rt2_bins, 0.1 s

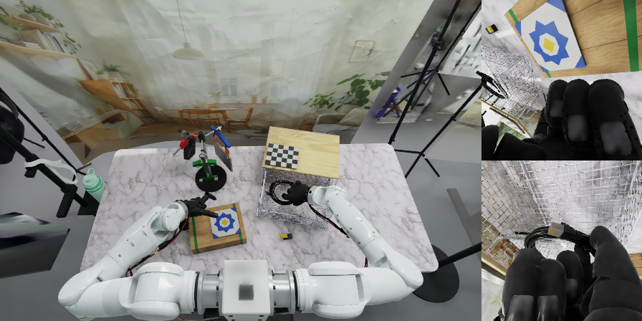R 424 -211 141, -19 27 -94, -82 -57 0, 11, tips 8 -131 190, 20 -142 181, 11 -119 114, 15 -111 103, 21 -115 96. L 355 150 184, -25 -71 -66, 89 9 -44, 89, tips -76 98 199, -64 211 196, -11 118 119, -7 115 105, 2 117 92. Camera -119 -7 1290, 56 2 -83, -1 -100 -3

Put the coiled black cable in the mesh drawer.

0 129 128 119 128 128 128 255 128 128 128 128 128 128 128 128 128 128 128 128 128 128 128 124 120 124 132 135 125 0 128 128 128 128 128 128 128 128 128 128 128 128 128 128 128
